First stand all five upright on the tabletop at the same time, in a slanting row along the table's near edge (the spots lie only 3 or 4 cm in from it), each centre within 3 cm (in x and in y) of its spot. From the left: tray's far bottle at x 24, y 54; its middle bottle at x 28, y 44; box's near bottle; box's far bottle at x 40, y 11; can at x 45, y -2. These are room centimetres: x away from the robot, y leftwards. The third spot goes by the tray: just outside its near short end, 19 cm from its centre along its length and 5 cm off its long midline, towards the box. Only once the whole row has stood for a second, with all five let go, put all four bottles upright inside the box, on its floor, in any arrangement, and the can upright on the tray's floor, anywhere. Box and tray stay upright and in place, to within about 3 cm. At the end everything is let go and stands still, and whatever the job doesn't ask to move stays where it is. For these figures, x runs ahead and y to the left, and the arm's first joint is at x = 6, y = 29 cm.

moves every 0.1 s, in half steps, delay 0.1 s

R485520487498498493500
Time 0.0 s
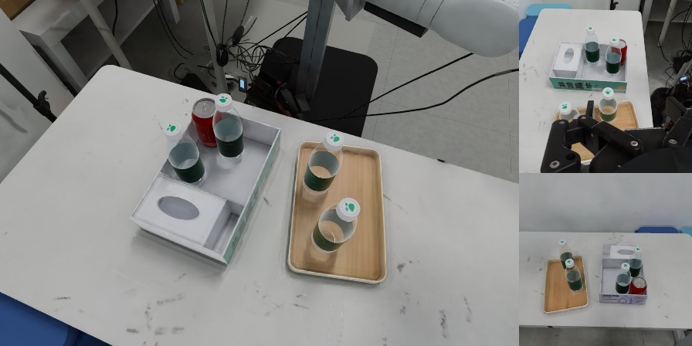C562 R564549314424562521526498597085e689527336

R469540475496494486500
R450568460497492479493
R438584453496492475493
R432594447496490472490
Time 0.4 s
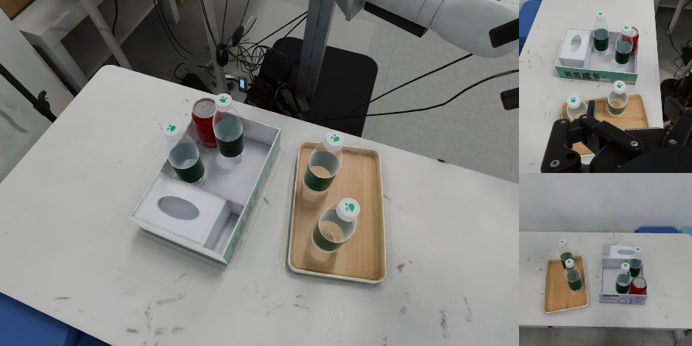C562 R557558307430569517521498598081e681520335

R432594447495490469494
R433596449495490469492
R432598447495490469494
R439596451495490469492
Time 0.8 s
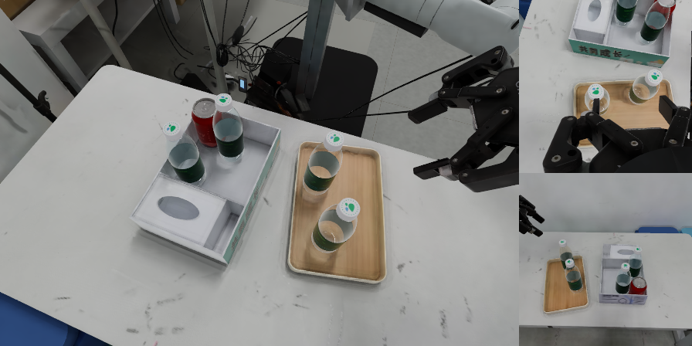C562 R543576296444583509514499599071e660507331

R445592456496490472495
R463572472496492478494
R478554483496494480500
R490526491499498489500
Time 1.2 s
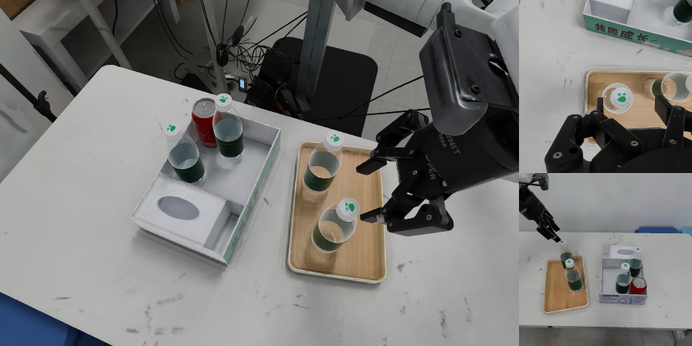C562 R533592289460591503507500600063e638500329

R496510496
hold
hold
hold
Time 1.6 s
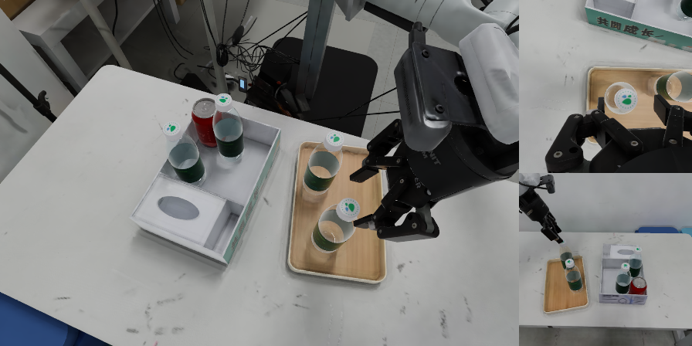C562 R533594288463593503506500600061e633499328

R497526500
R496554502
R500554503500500500490
R501540501500500500490
R500520500500500500463
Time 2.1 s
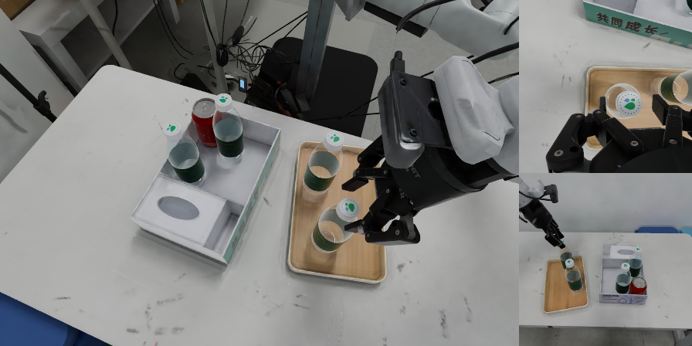C562 R532603288462593502506500600055e633500326

R503510500501498499468
R501502499500498500480
R501502499500500500489
R503502500499500499489
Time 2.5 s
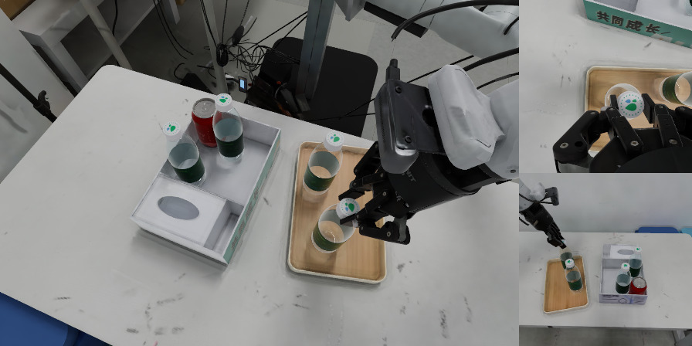C562 R531604288462593502506500600032e633500326

R503502500501500499489
hold
hold
hold
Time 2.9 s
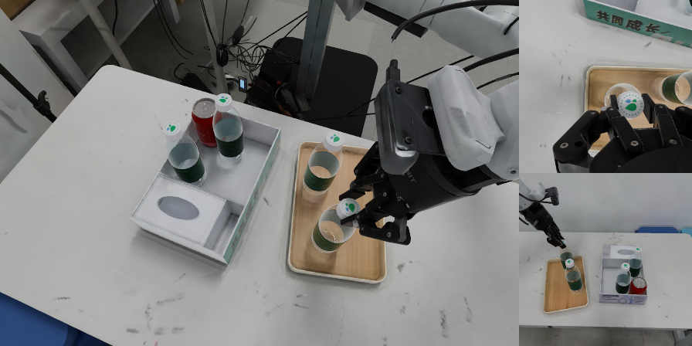C562 R532604288462593503506500600032e633500326

hold
R506474502
R509448505
R538434518
R568432531
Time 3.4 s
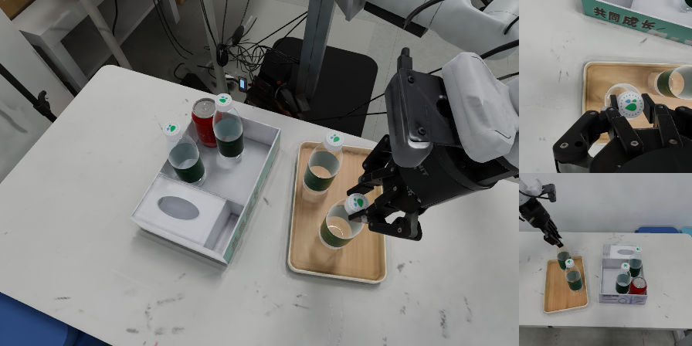C562 R535599289464593504506499600032e636500328

R598452544
R603466549
R609480552
R609484552
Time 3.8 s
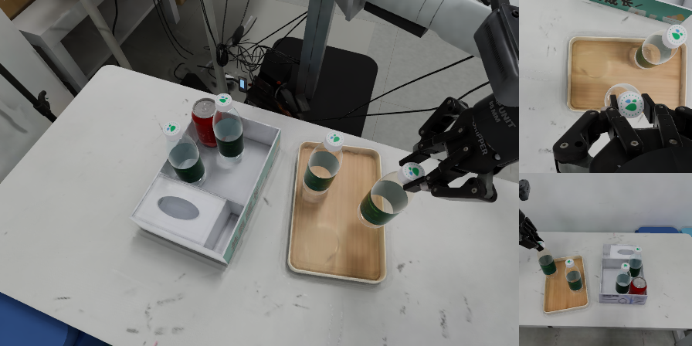C562 R555593298464593503506499600032e654501338

R609488552
R609490552
R608492550
R608494550
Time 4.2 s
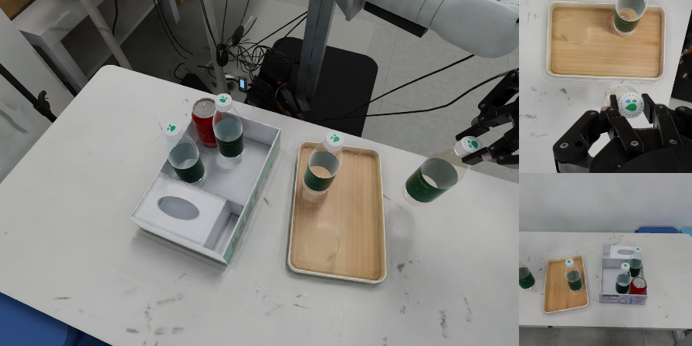C562 R579592309464593503506499600032e676510350

R605502550
R605510550
R585530540
R561546530
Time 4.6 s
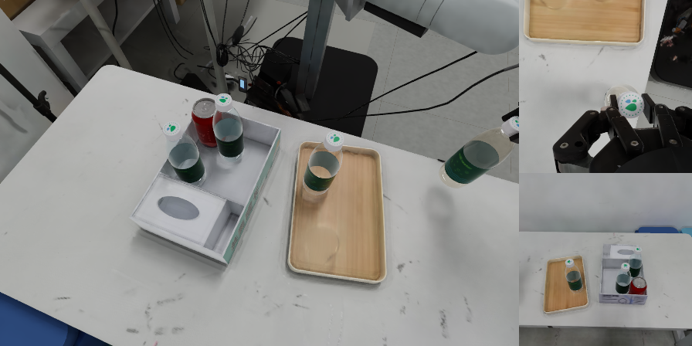C562 R601595319464593503506499600032e694523361

R529544515
R506534505
R494522500
R496514502
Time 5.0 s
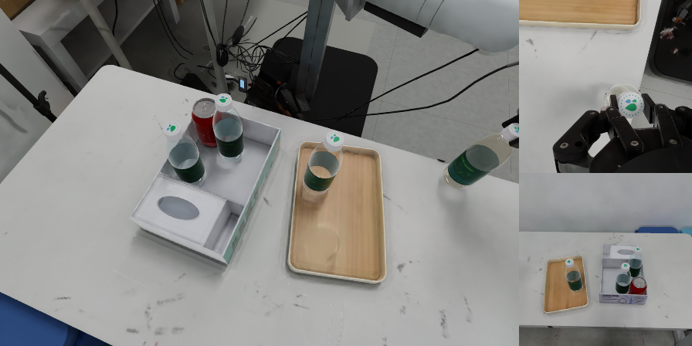C562 R607604321464593503506499600032e702533364

R496504499499500501520
R497498497499500501520
R499496499499500501515
hold
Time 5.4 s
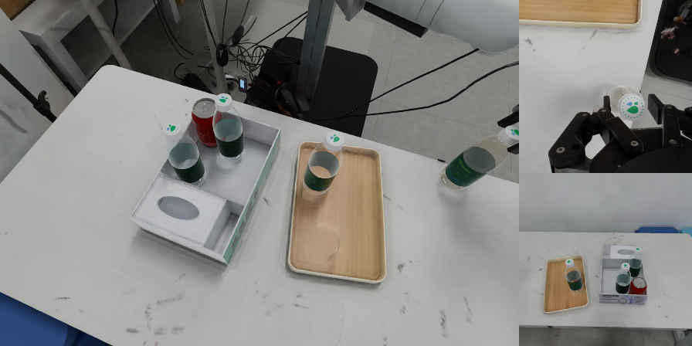C562 R607605321463593503506499600049e703533364

hold
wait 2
R492474500
R484450500
R445442496500500500505
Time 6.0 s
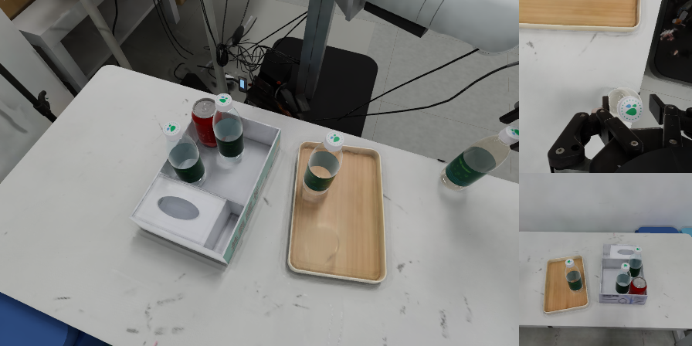C562 R606602322463593503506500600051e701531364

R406446494500500500505
R388458494500500497506
R383466493
R381472493500498497505
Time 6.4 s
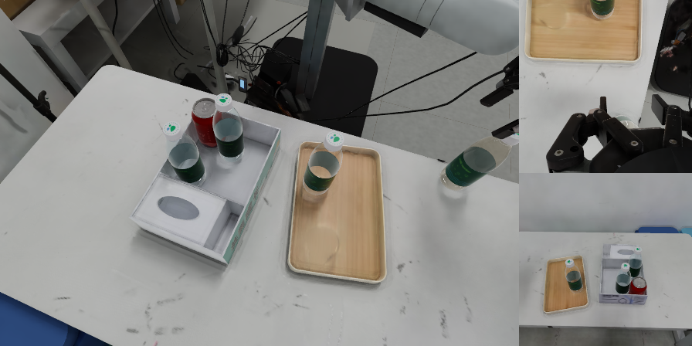C562 R586591321462592502507500600057e687516361

R378474493
R376482495
R378486493
R376498495
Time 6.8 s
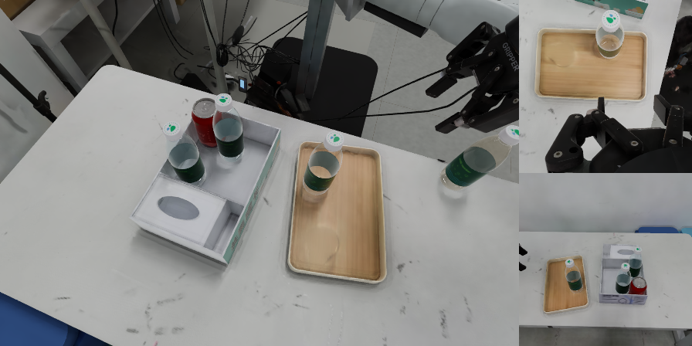C562 R561585320462593502506500600061e666501356

R375508493
R386528495
R395542495
R440550498
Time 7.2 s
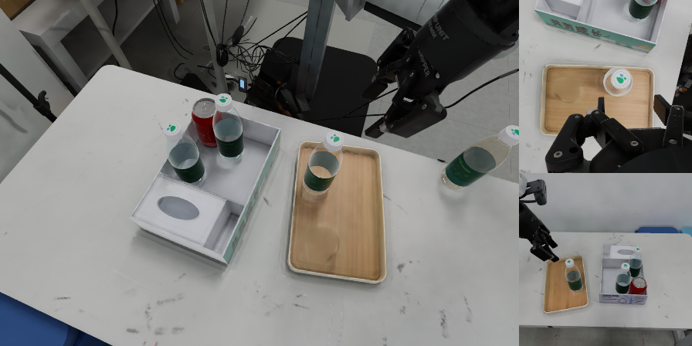C562 R537588318462593502506501600061e645494351

R477550499
R497530500
R501512501
hold
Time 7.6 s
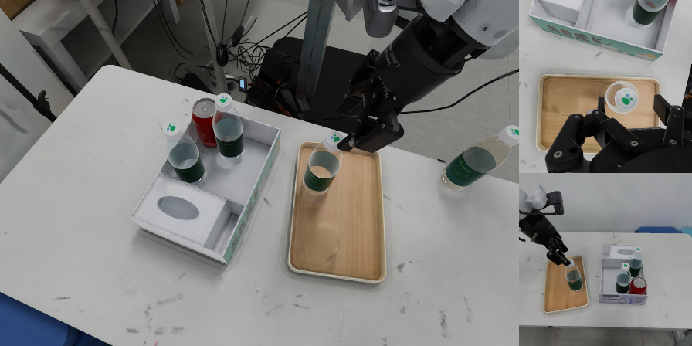C562 R531595318463593502506500600061e637492348

hold
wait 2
R497524500
R494548500
R496550502501502499490
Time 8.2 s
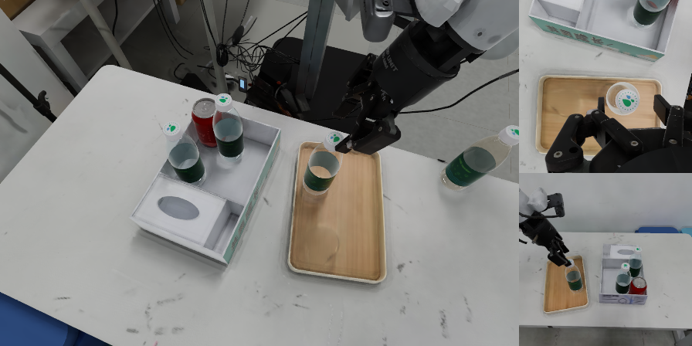C562 R530598318462593501506501600061e637492347

R499536501501502499490
R499518501501500501463
R501508501500500500468
R500502500500500500480
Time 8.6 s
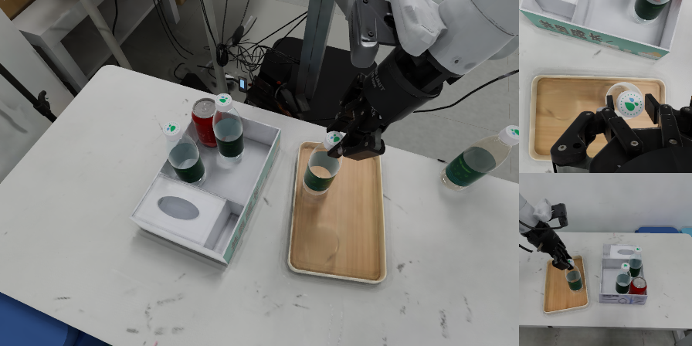C562 R530604318463593502506500600037e636493345

R500502500500500500489
R500502500500500500489
R500502500500500500489
R507476501
R511450502
R543434509
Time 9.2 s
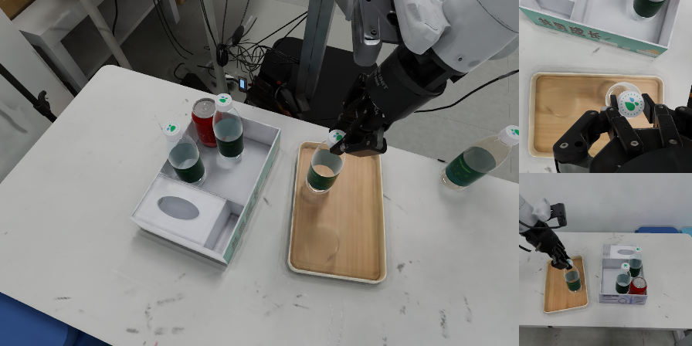C562 R532602319464593503506500600032e638493346

R575434518
R602448527
R608462526
R614478529
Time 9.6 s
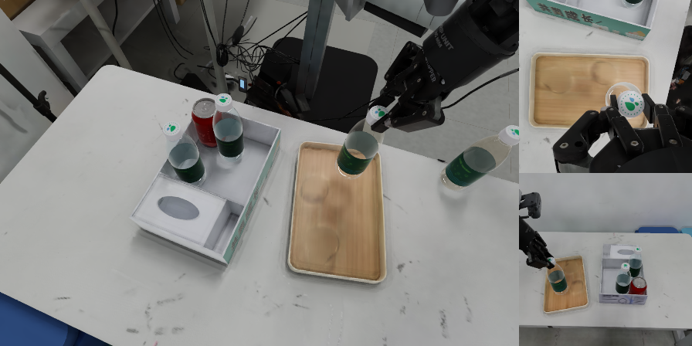C562 R548592323464593503506500600032e654496354

R614486529
R611506529
R609522528
R582542522
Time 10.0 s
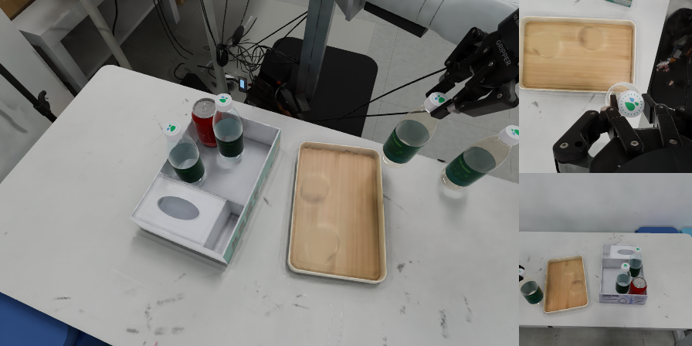C562 R572592328464593502506500600032e675506362

R552554517
R523550510
R506538505
R497522500
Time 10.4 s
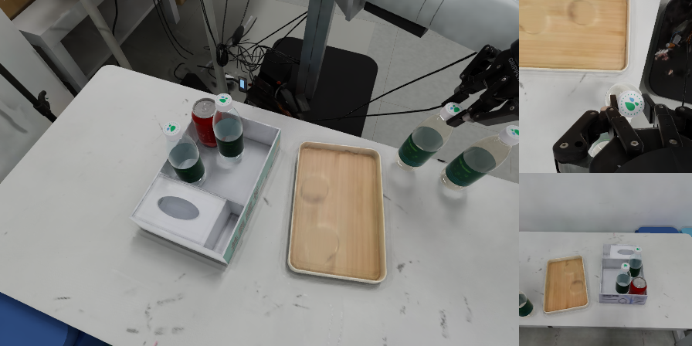C562 R582602331463593502506500600032e687515364

R497514500
R496506499500500500520
R497502500500500500520
R499498499500500500514
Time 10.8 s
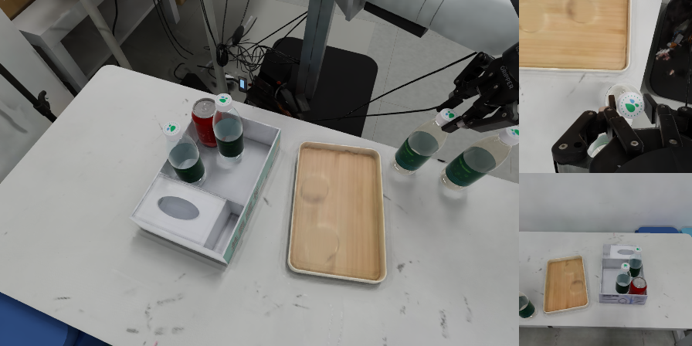C562 R582605331463593502506500600042e688516363

hold
hold
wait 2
R493476502
R487452502
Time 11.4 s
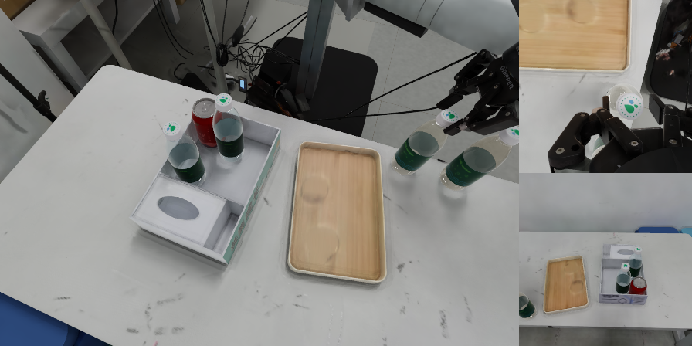C562 R582604331463593503506500600050e687515363

R446444503
R410448505
R389460508500500500507
R386470508500500500507
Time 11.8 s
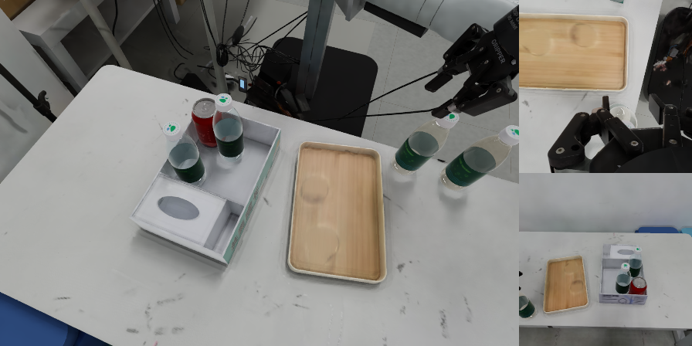C562 R569593333462593502506500600052e675506364

R383478508500500497507
R380480508
R380484508
R379486510
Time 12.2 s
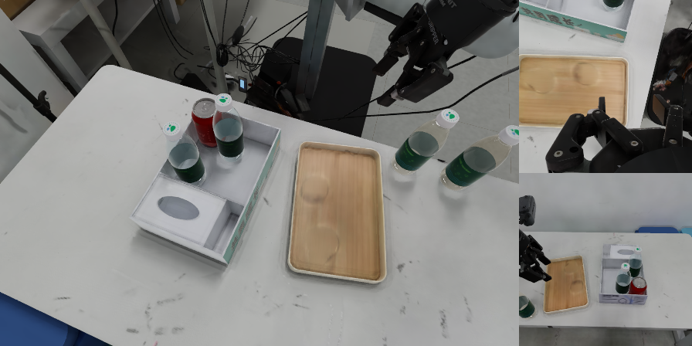C562 R544588335463593502506500600059e653494362

R379490510
R377492509
R376496510
R376500510
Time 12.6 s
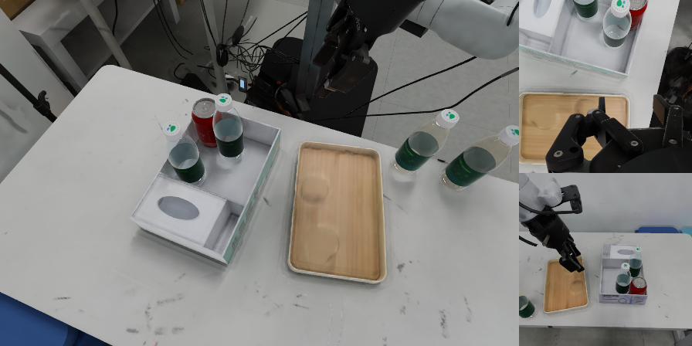C562 R519585337463593502506500600060e629489360

R379508510
R377516509
R389530511
R400542510
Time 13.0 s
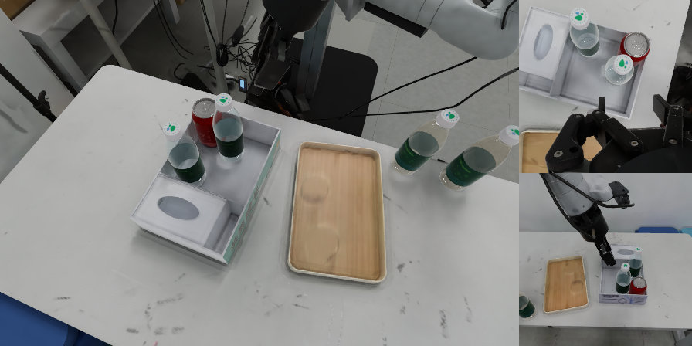C562 R494587339463593502506500600060e606488359

R442546505
R477548501
R497528500
R500510500
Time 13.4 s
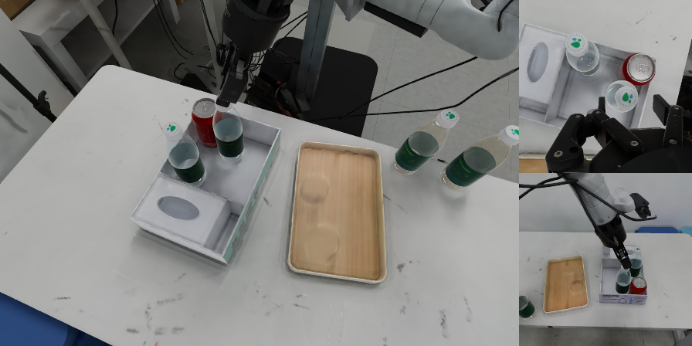C562 R484595340463593502506500600060e594490358

hold
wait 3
R497524500
R493548502
R495550503500500500491
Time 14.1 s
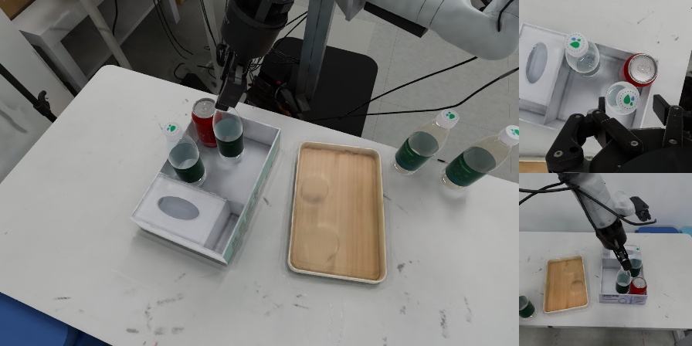C562 R483598340463593502506500600060e593490358

R496536504500500500491
R497518503500500500464
R500508503501500499468
R500502500500500500480
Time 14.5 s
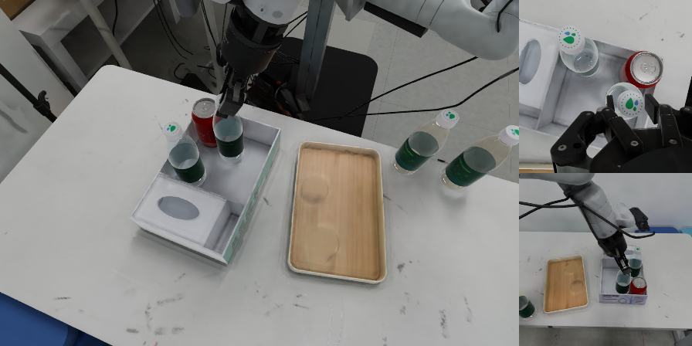C562 R482604340463593502506500600036e591491357

R500502500500500500489
R501500501500500500489
R501500501500500500489
hold
R501470499
R501440496
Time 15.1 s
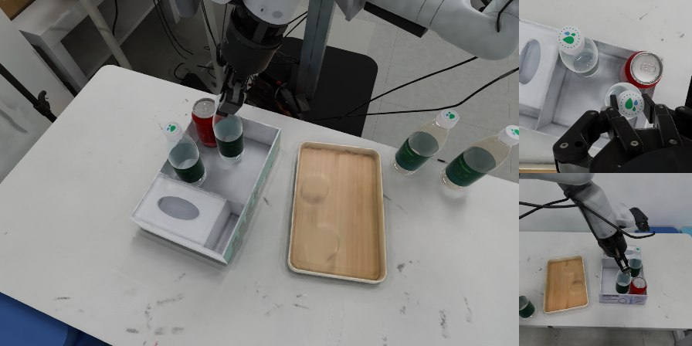C562 R483604340463593502506500600032e591491357

R501396490
R506372490
R540382503
R572404516
